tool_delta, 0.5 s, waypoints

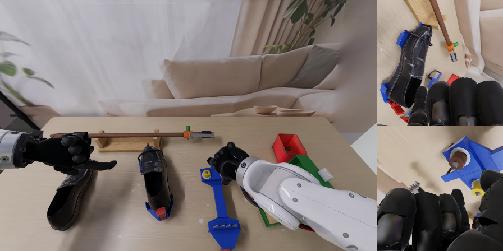R 108 491 260, -13 99 1, 29 5 -95, 32, tips -15 -129 202, 4 -171 205, -4 -124 119, -5 -129 104, 21 -117 96. L -284 401 267, 6 94 35, 97 -13 19, 85, tips -59 103 202, -33 210 203, -4 128 108, 4 136 94, 15 128 80. Camera 622, -1 72 70, 100 1 0

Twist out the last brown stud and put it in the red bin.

R529486497494490530502t500500500i500500500m500500500r500500500l500500500 L513470484506505505502l500500500
